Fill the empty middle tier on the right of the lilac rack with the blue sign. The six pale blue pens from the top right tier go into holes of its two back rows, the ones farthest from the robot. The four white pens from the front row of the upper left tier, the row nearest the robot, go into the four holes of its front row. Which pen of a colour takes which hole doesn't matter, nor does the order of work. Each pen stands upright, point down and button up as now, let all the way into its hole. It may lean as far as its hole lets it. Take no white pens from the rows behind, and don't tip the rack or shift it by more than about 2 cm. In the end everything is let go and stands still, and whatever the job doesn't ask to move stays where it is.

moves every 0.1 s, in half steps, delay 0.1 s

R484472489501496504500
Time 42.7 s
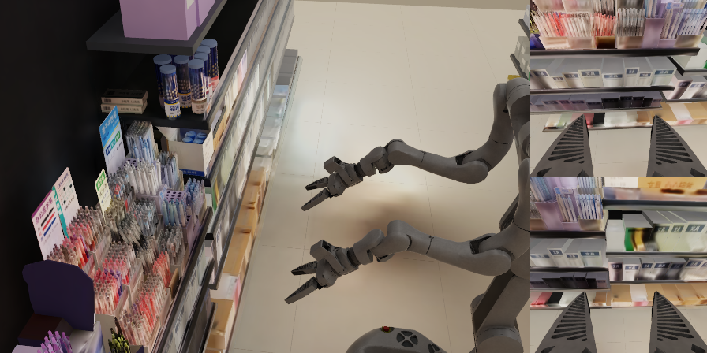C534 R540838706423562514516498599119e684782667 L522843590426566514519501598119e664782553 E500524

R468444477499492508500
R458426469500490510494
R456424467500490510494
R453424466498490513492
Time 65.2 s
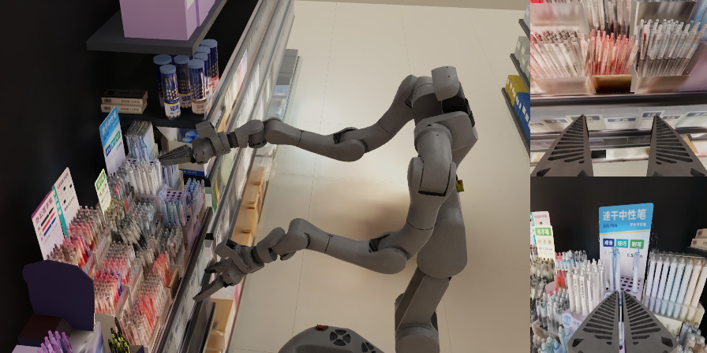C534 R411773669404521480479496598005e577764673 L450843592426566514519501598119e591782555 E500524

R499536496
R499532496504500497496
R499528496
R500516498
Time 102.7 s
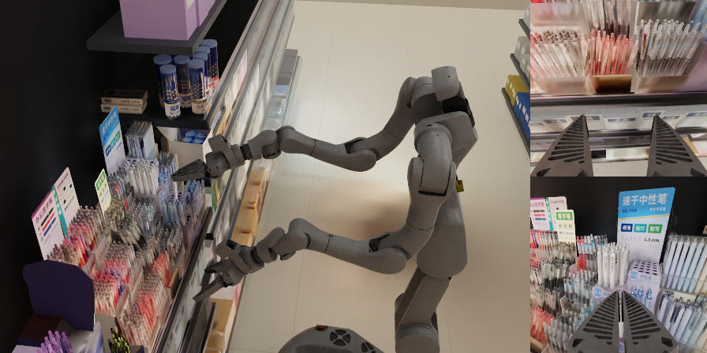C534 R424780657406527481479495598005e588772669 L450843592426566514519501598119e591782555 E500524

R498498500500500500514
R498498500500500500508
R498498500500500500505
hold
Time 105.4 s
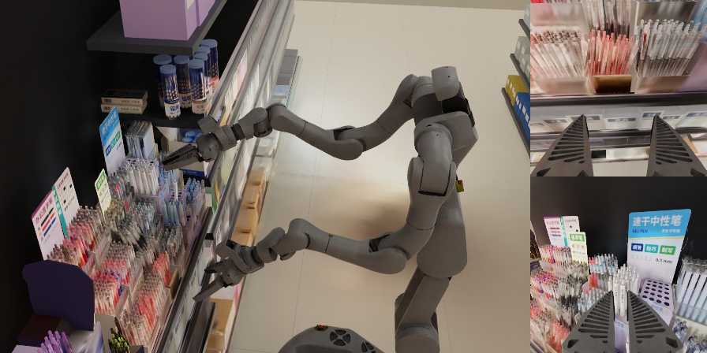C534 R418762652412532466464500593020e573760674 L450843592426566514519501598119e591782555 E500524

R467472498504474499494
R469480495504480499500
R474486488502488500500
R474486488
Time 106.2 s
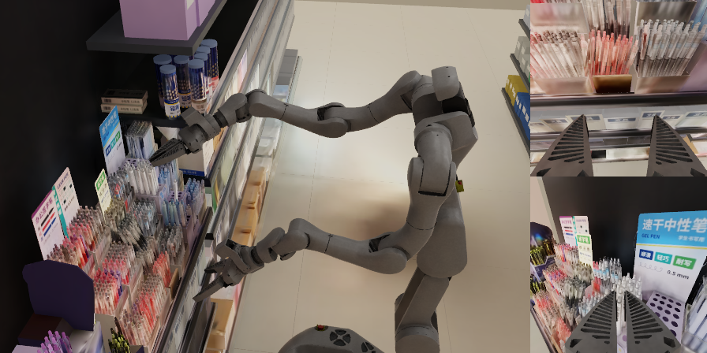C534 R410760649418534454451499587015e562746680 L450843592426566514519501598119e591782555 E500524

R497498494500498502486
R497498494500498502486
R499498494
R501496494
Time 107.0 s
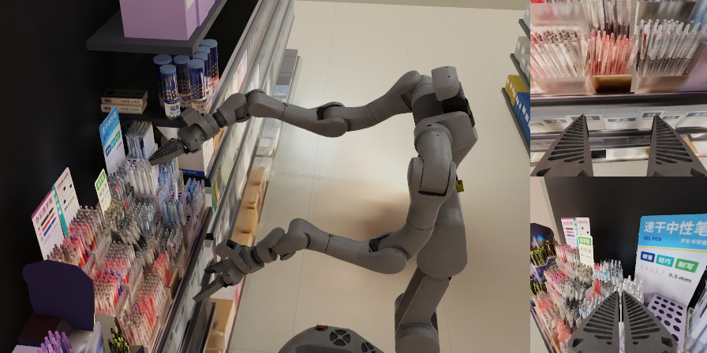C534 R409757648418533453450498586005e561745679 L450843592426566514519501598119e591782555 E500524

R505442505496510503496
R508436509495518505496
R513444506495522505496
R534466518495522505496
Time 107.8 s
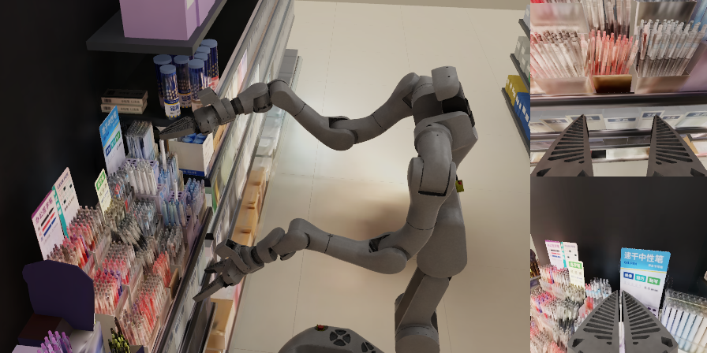C534 R421738659407525475474498596004e571757674 L450843592426566514519501598119e591782555 E500524

R543570539498512500496
R523596526498506500496
R509608515496502501496
R499608506
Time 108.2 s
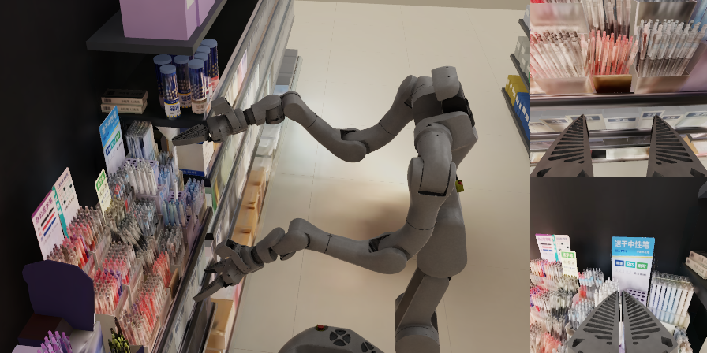C534 R427753663405523479478499598004e580767673 L450843592426566514519501598119e591782555 E500524

R496600503
R496572503
R498552500
R498528500
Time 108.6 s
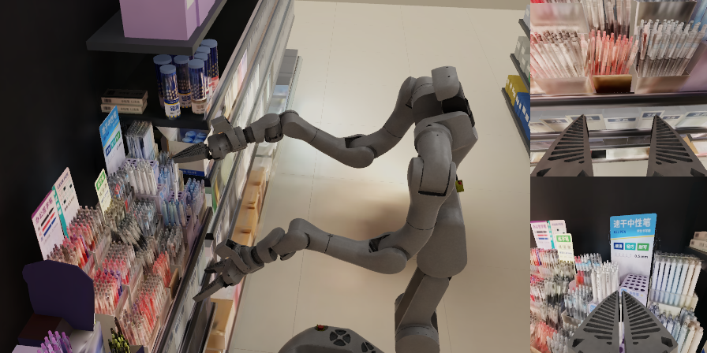C534 R426768663405524479478500598004e586771673 L450843592426566514519501598119e591782555 E500524

R500514502
R500506502
R500506502
R500506502
R500506502
R500504502
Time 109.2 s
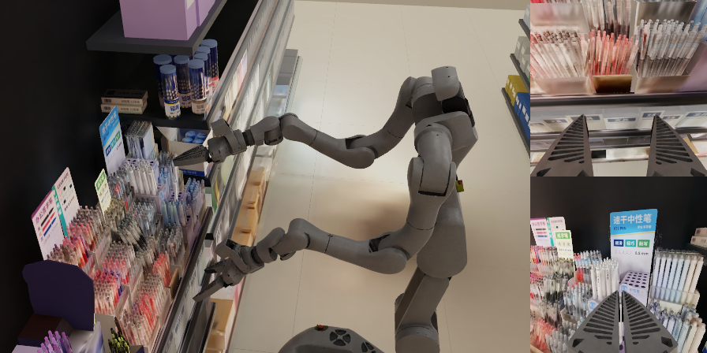C534 R426769663405524479478500598004e586771673 L450843592426566514519501598119e591782555 E500524

hold
hold
R500510502
R500518502
R500524500502502500496
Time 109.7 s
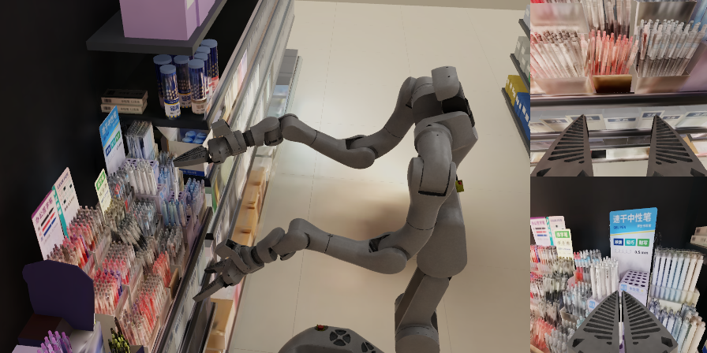C534 R426770663405524479478500598004e587772672 L450843592426566514519501598119e591782555 E500524

R500524498
R499526496
R497526496502500500496
R497526492506500497496
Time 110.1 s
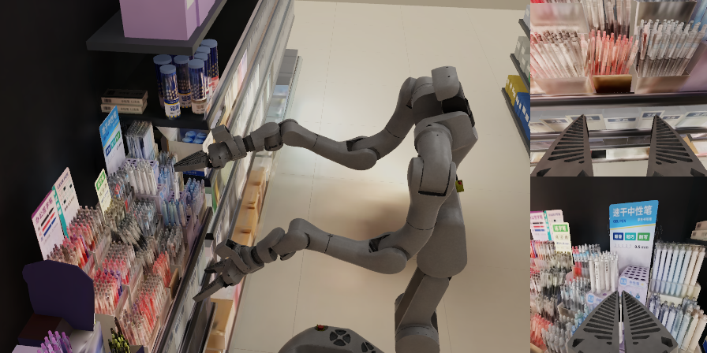C534 R425775663405524480479499598004e588773672 L450843592426566514519501598119e591782555 E500524

R497524492506500497496
R495518495506500497496
R495510497
R496502499
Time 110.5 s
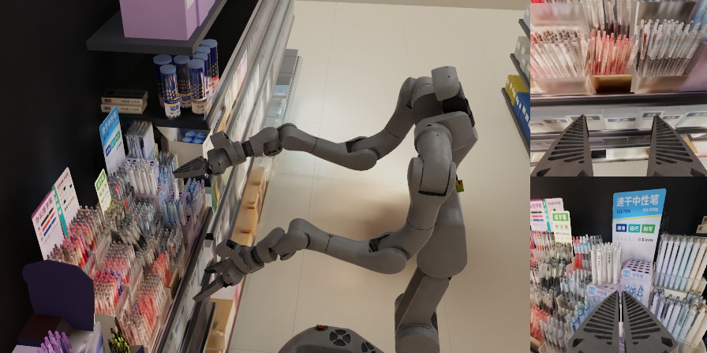C534 R425780661406527481479495598004e588773672 L450843592426566514519501598119e591782555 E500524

R498500500
R498500500502500500514
R498500500502500500508
R498500500500500498506
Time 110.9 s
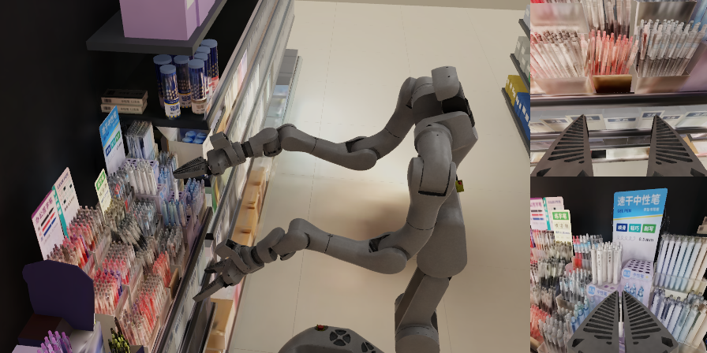C534 R425780661406527481479495598012e588773672 L450843592426566514519501598119e591782555 E500524

hold
hold
hold
R515492504496500499500
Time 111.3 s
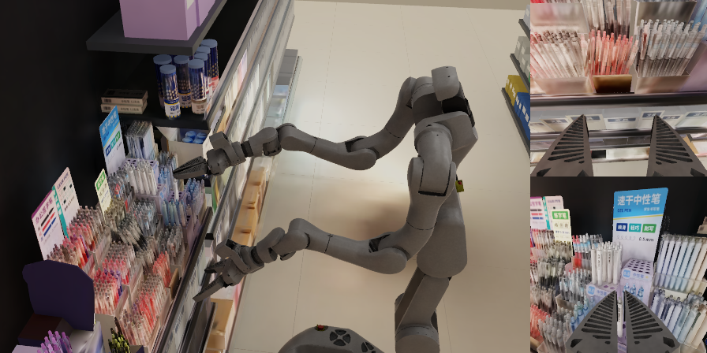C534 R425779662406527481479495598012e588773672 L450843592426566514519501598119e591782555 E500524

R529482505491500497500
R523462492491500497505
R510444478496500499505
R481448447498500500515
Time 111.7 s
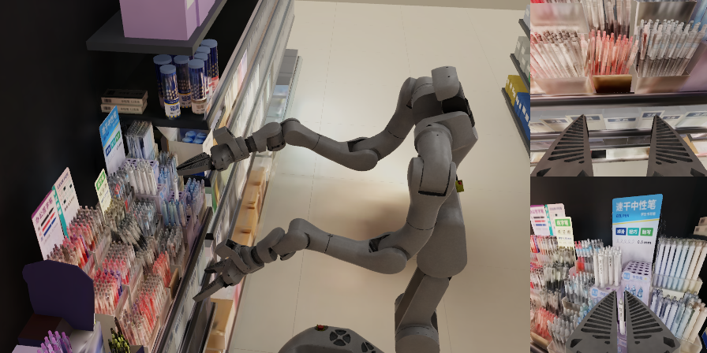C534 R428772659406528480479499598018e586771669 L450843592426566514519501598119e591782555 E500524

R457464418500498500513
R456464433500498500509
R463446462
R479464485
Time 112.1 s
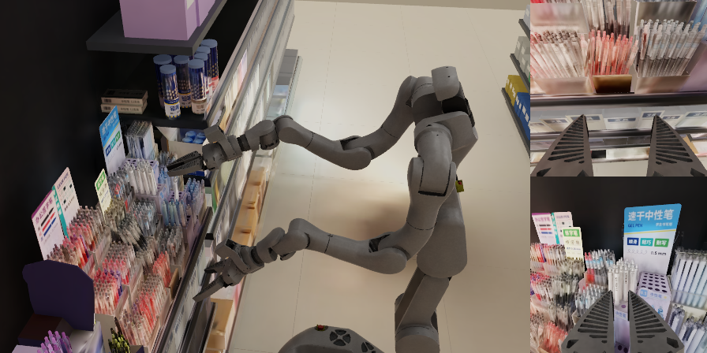C534 R421765649406528480479500598028e581767665 L450843592426566514519501598119e591782555 E500524

R493486493
hold
hold
hold
R485482495502500498490
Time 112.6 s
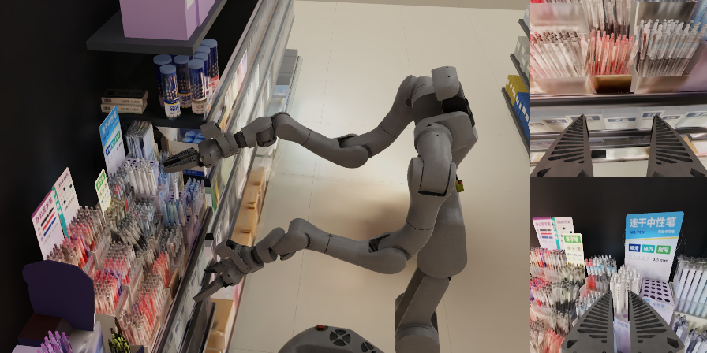C534 R420763648406528480479499598028e578763664 L450843592426566514519501598119e591782555 E500524

R472462491503500495490
R457464487503500495490
R449480489503500495500
R458492491
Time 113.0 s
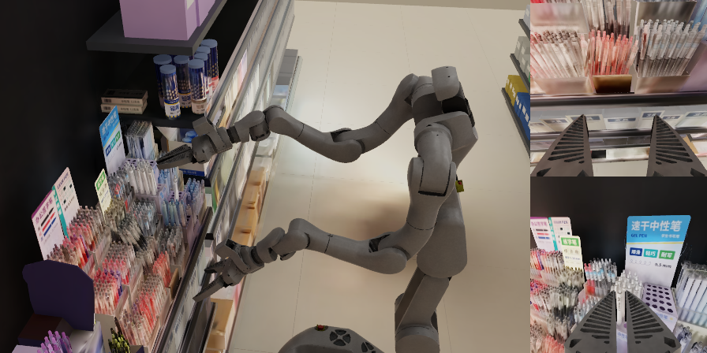C534 R413761646408533480479498598014e572757663 L450843592426566514519501598119e591782555 E500524

R464488492500500500500
R479494496
R487492498e490490512
R494494501500500500486e494496513
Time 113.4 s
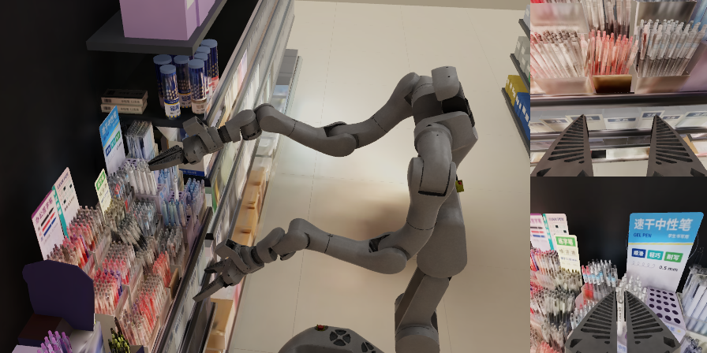C534 R409760644408534480479499598014e567752662 L450843592426566514519501598119e591782555 E500524

R495496505500500500486
R498496502
hold
hold
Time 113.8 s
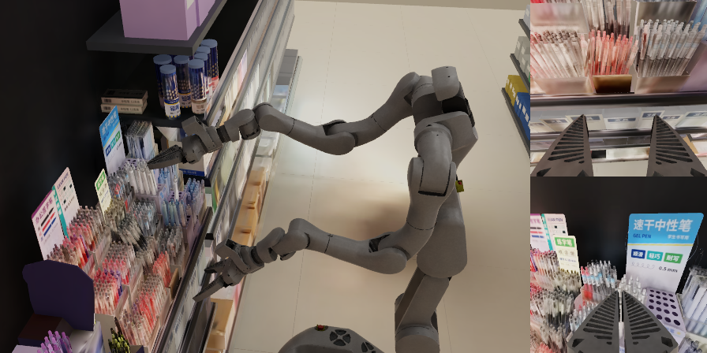C534 R408760645408534481479498598005e567751664 L450843592426566514519501598119e591782555 E500524

R500484500
R500470500
R502448502498500502496
R504436501499500504496
R507430505497500509496
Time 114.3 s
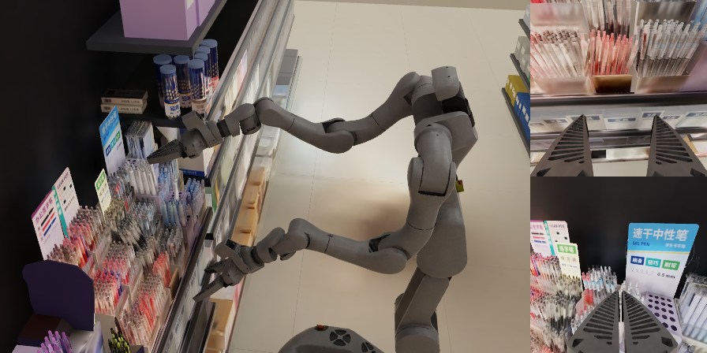C534 R409751645408533480478498598005e566750664 L450843592426566514519501598119e591782555 E500524

R512428508495500509496
R528454532497500507496
R539480550
R548500565
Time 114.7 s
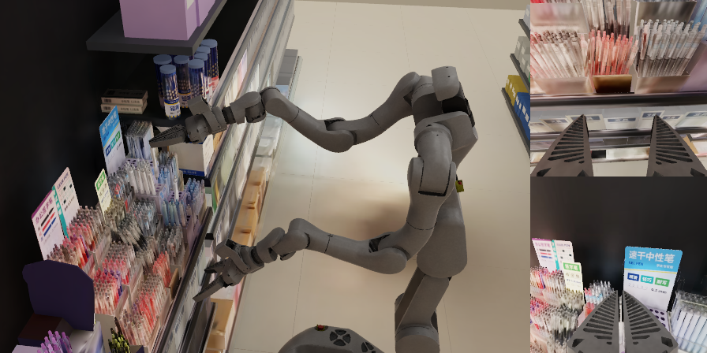C534 R413740650406527480478498598005e567752667 L450843592426566514519501598119e591782555 E500524

R551504568498500500496
R553508572e530542556
R555512574e532538557
R539542562502502502496
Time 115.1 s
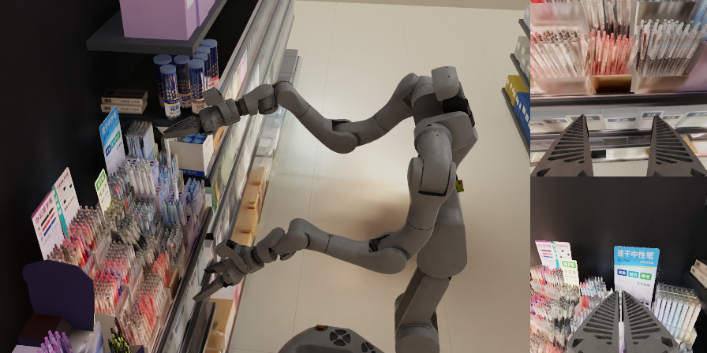C534 R424739664406526479478499598005e572759675 L450843592426566514519501598119e591782555 E500524

R527574536500502502496
R515596516496500503496
R505602507
R498600502
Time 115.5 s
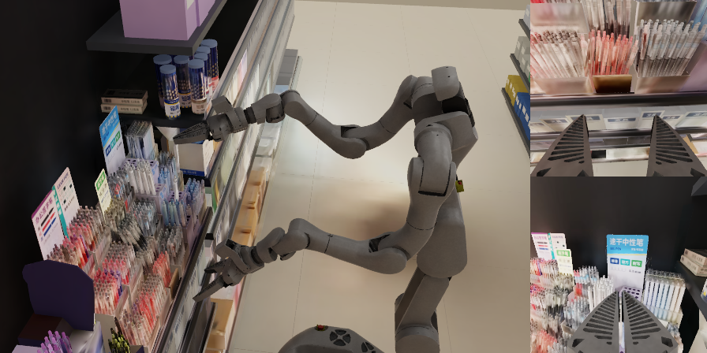C534 R427755668405524479479500598005e581767679 L450843592426566514519501598119e591782555 E500524

R496588499
R497564494
R497544496
R499522496
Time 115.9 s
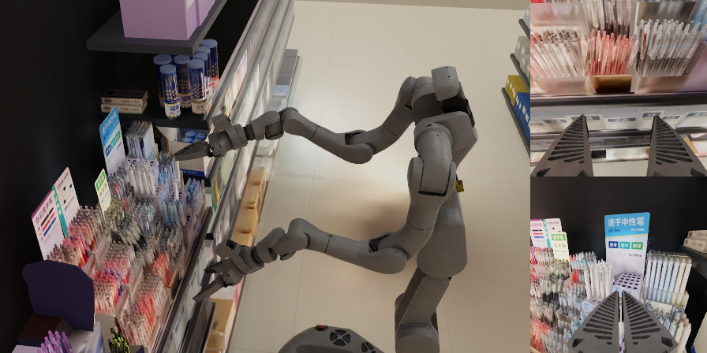C534 R426768668405525480479500598005e586771679 L450843592426566514519501598118e591782555 E500524

R500508498
hold
hold
hold
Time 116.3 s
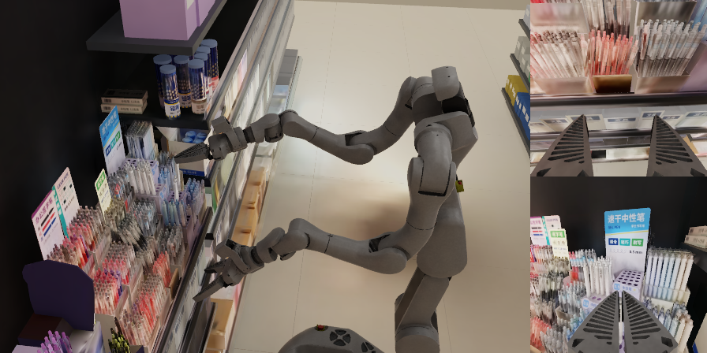C534 R426769668405525480479500598005e586772678 L450843592426566514519501598118e591782555 E500524

hold
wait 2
R500512498
R500520498
R500524498
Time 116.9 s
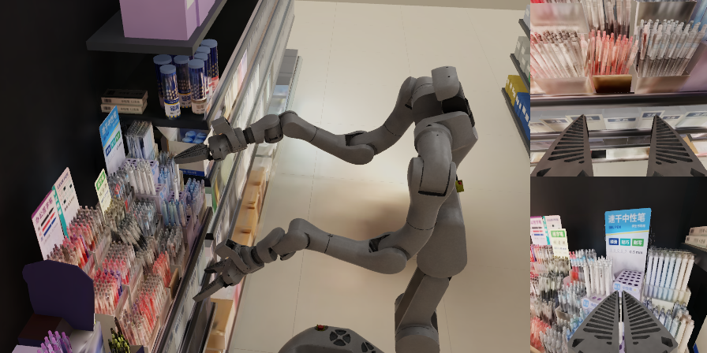C534 R426771668405524479479500598005e587772678 L450843592426566514519501598118e591782555 E500524

R500524498
R499526496502500500496
R499528496
R497526496504500497496
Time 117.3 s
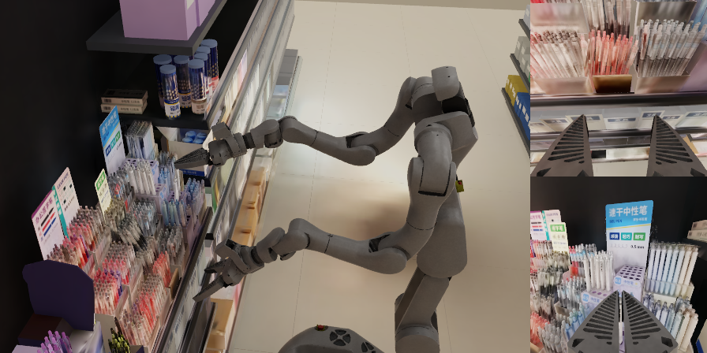C534 R426775667405524479478499598005e588773678 L450843592426566514519501598118e591782555 E500524

R497526494508502497496
R495518495508502497496
R495512497
R496506501
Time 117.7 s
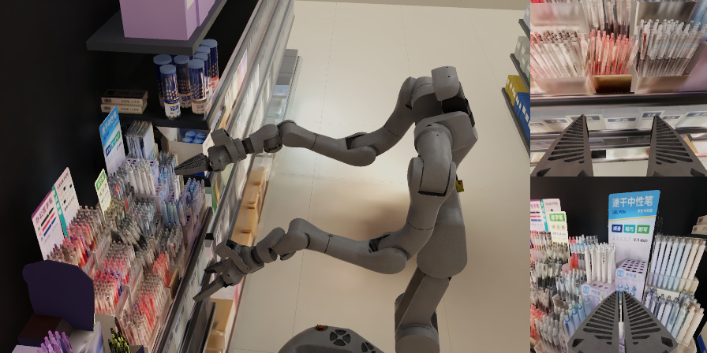C534 R425780666406527481479495598005e588773677 L450843592426566514519501598118e591782555 E500524

hold
R498500500500500500514
R498500500500500500507
R498500500500500500505
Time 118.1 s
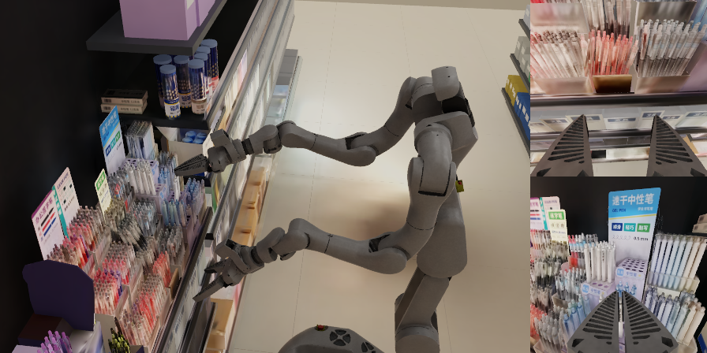C534 R425781666406528481479495598012e588773677 L450843592426566514519501598118e591782555 E500524

R498496500
hold
hold
R513492502496500499500
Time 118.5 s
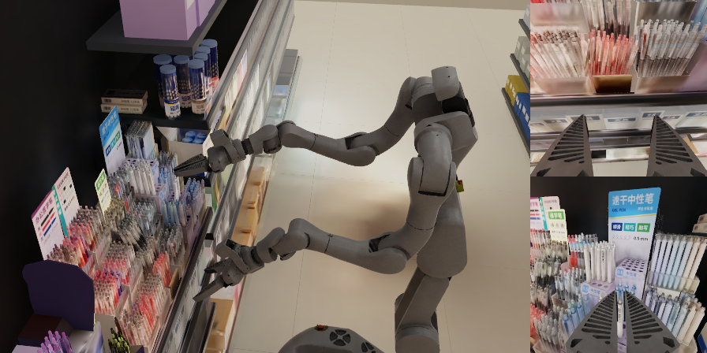C534 R425780666406527481479495598012e588773677 L450843592426566514519501598118e591782555 E500524

R527484505493500497500
R526466499493500497500
R518450489
R494458454498500498510
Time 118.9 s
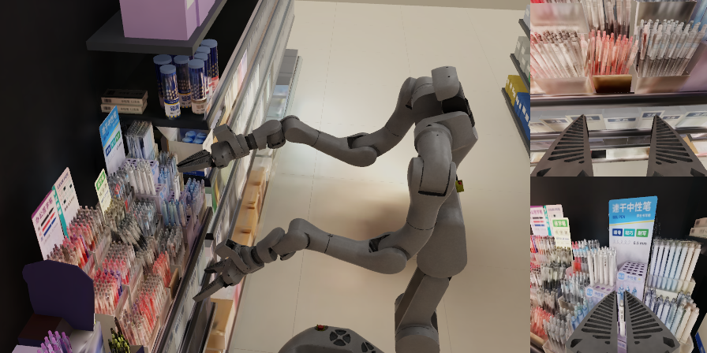C534 R429773664406528480478498598012e588773676 L450843592426566514519501598118e591782555 E500524

R473474426498502500510
R465486407498500500513
R463482407498500500509
R465464437500500500507
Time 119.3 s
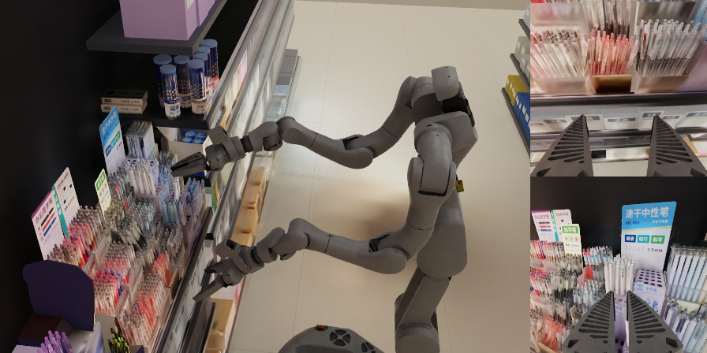C534 R423770648406528480479499598027e583769669 L450843592426566514519501598118e591782555 E500524

R469450465
R482468489
R493490497
R500504502
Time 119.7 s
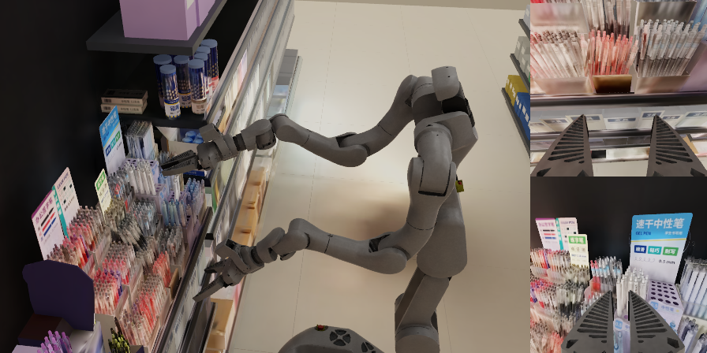C534 R419763643406527480479499598029e579764665 L450843592426566514519501598118e591782555 E500524

R500506502
R500506502
hold
hold
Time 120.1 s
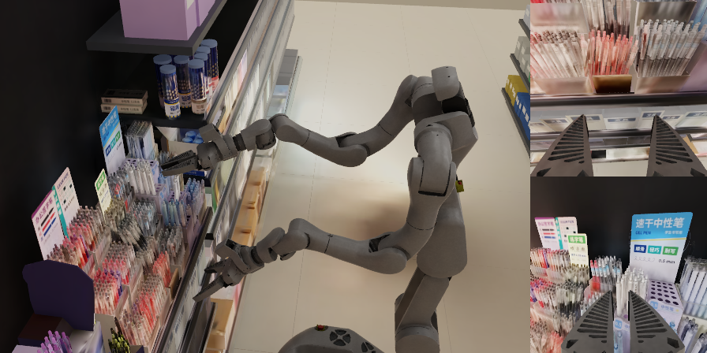C534 R419763643406528480479499598029e577763664 L450843592426566514519501598118e591782555 E500524

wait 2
R487482494502500498489
R471464487505500493489
R454464482505500495490
R446476483506500497500
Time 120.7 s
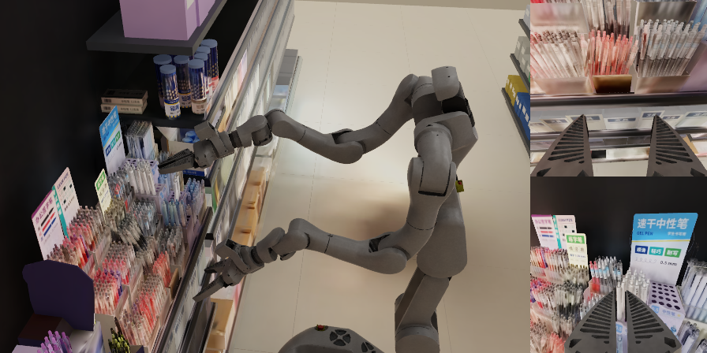C534 R413761641407533481479497598015e572757663 L450843592426566514519501598118e591782555 E500524

R453488488504500497500
R462486490502498500500
R477490494
R487492494
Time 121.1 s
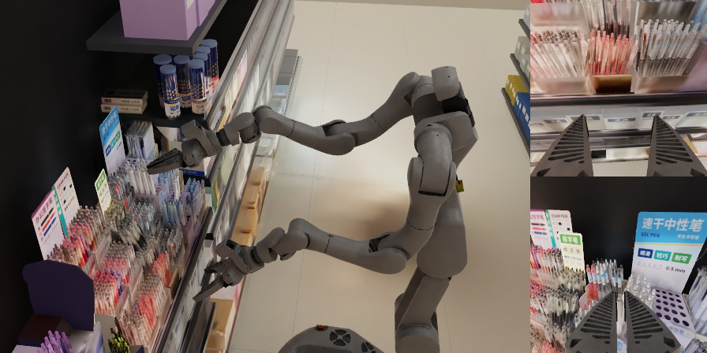C534 R407760640408535482479495598014e567750662 L450843592426566514519501598118e591782555 E500524

R495494495500500500486
R497492494500500500486e495496509
R498494498e496500511
R499498504
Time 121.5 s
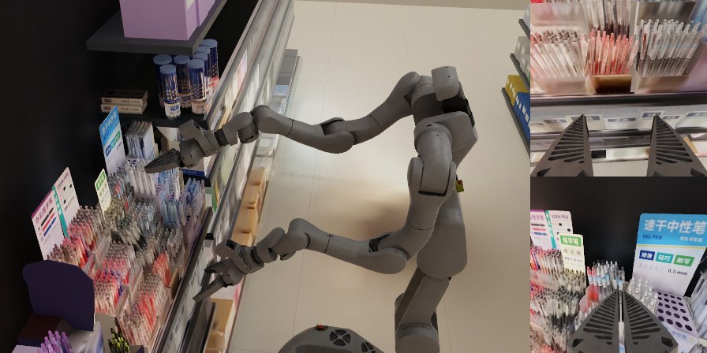C534 R407760639408535482479495598005e566749662 L450843592426566514519501598118e591782555 E500524

hold
R498482500
R498468500
R502448502497500505496
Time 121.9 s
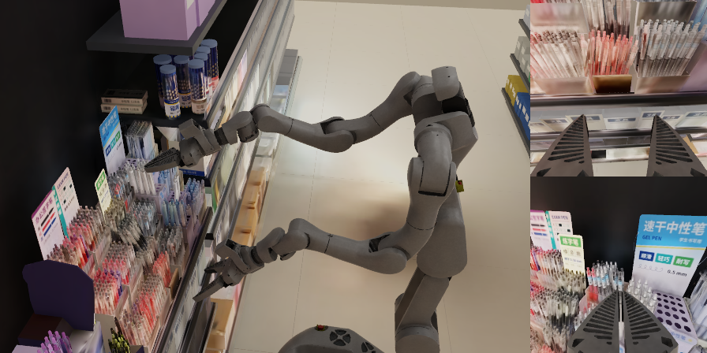C534 R407757640408535482479495598005e565749663 L450843592426566514519501598118e591782555 E500524

R507438503495500507496
R512436510493500507496
R515440516491500508496
R526460534493500507496
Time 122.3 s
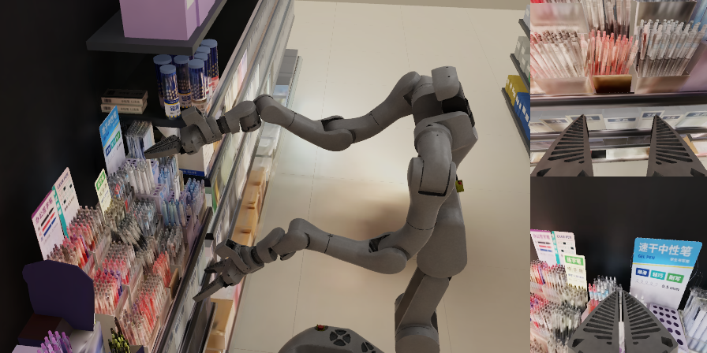C534 R408743641406528480479498598005e565749665 L450843592426566514519501598118e591782555 E500524

R537480548
R542500564
R542504568500500500496
R543508572
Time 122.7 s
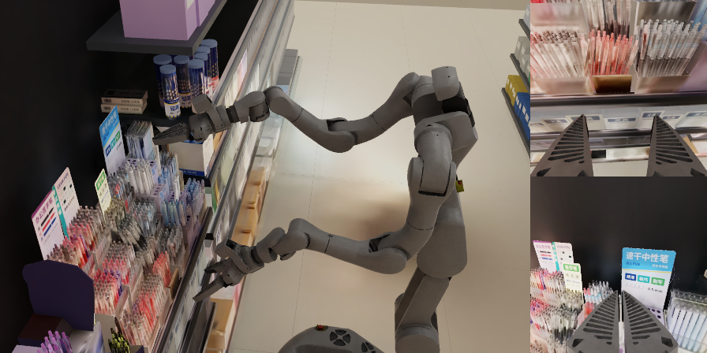C534 R417739655405525480479499598005e569755673 L450843592426566514519501598118e591782555 E500524

R545510571e526532558
R547510573500498500496e529530562
R546508579
R536544557500500500496
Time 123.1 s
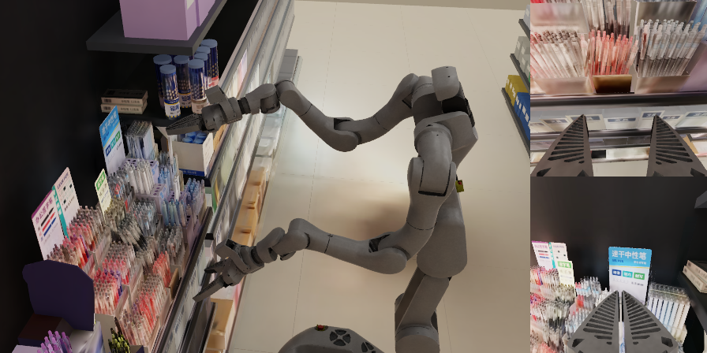C534 R425739668405524480479499598005e574761681 L450843592426566514519501598118e591782555 E500524

R524574532
R514596510498498502496
R505602503
R500602498
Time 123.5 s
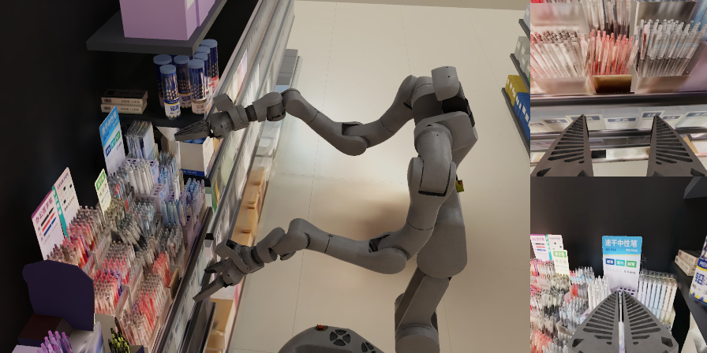C534 R427757673405523480479499598005e583769684 L450843592426566514519501598118e591782555 E500524

R496590490
R496562490
R499544492
R499520492
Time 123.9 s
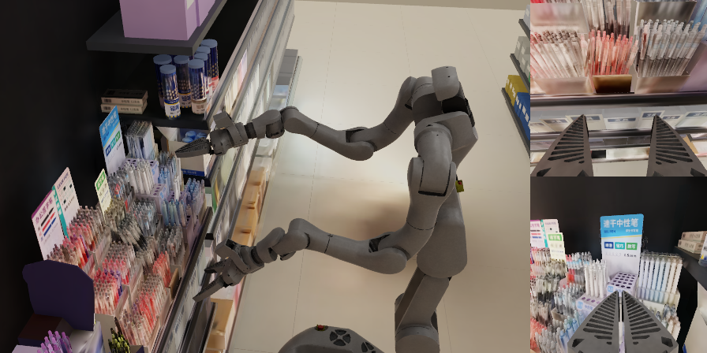C534 R426768673405523480479499598005e587772684 L450843592426566514519501598118e591782555 E500524

R501510492
R501502492
R501502492
R501502492
R501502492
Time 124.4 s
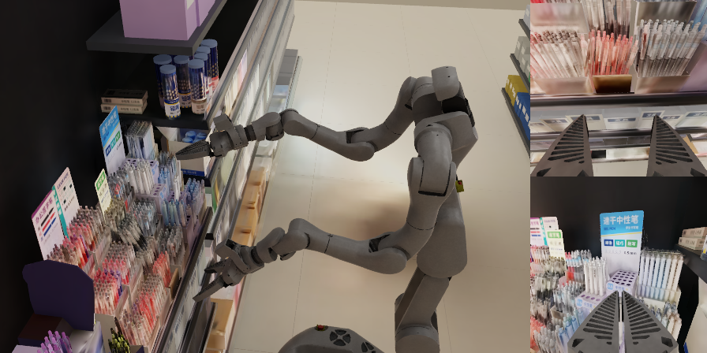C534 R426769672405523480479499598005e588772684 L450843592426566514519501598118e591782555 E500524

R499502496
hold
hold
hold
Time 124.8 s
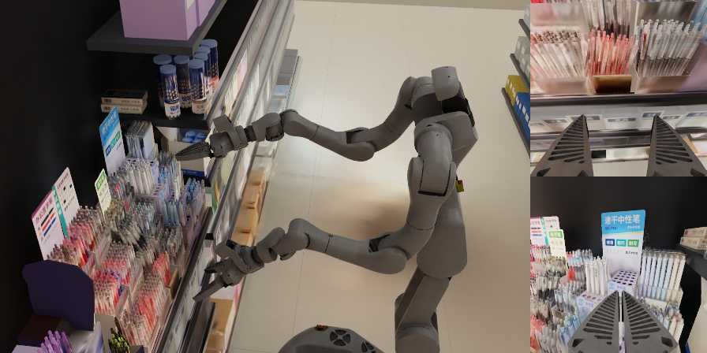C534 R426769672405523479478499598005e588772683 L450843592426566514519501598118e591782555 E500524

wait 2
R500508500
R500516500498502500496
R500524498
R499528496
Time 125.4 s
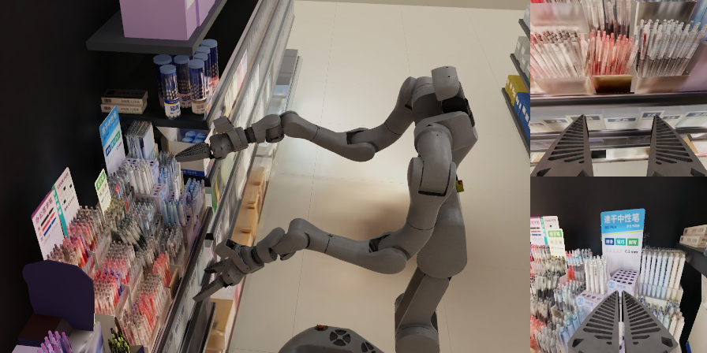C534 R426772672405523480479500598005e589773683 L450843592426566514519501598118e591782555 E500524

R499528496502500500496
R498530498504500499496
R497528496506500497496
R497528496508500497496
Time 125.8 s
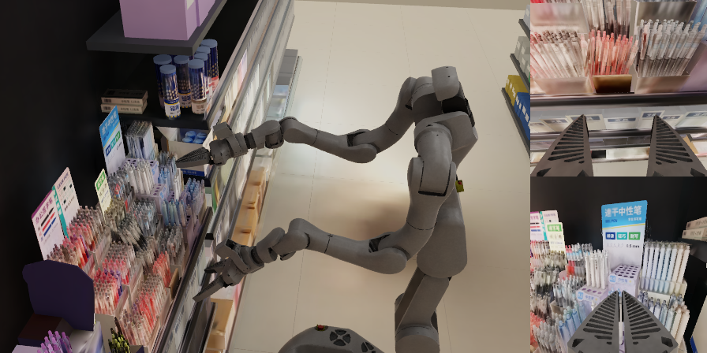C534 R426777671405524480479498598005e590773682 L450843592426566514519501598118e591782555 E500524

R497520496508500497496
R495514497506500497496
R496508499
R498506500
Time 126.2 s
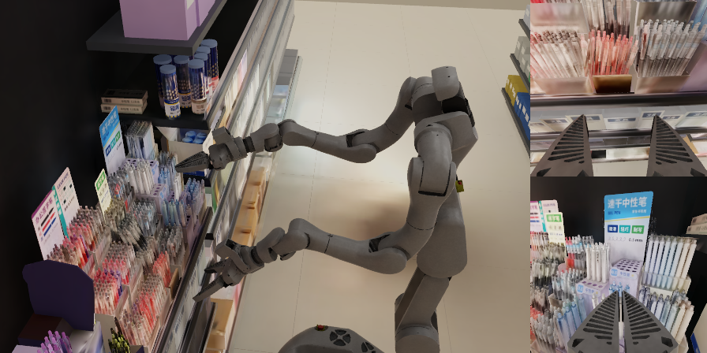C534 R426780670405526481479495598005e589773682 L450843592426566514519501598118e591782555 E500524

R500502500502500500514
R500500500500500500507
R500500502500500500505
hold
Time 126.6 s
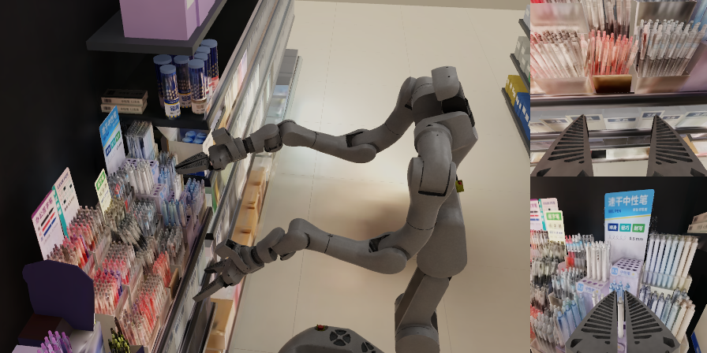C534 R426780669405526480479495598012e590773682 L450843592426566514519501598118e591782555 E500524

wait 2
R513492504498500498500
R526486508493500495500
R531468505493500495506
R529450505495500497506
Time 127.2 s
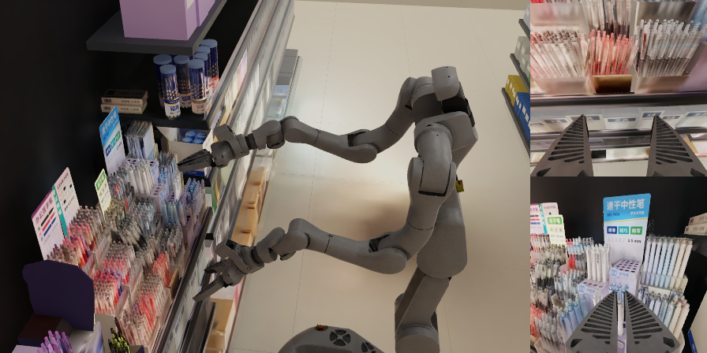C534 R429776671406527480479498598014e591774683 L450843592426566514519501598118e591782555 E500524

R544454509498500498538
R559466512500500498536
R553486511500500498537
R540494509500500498522
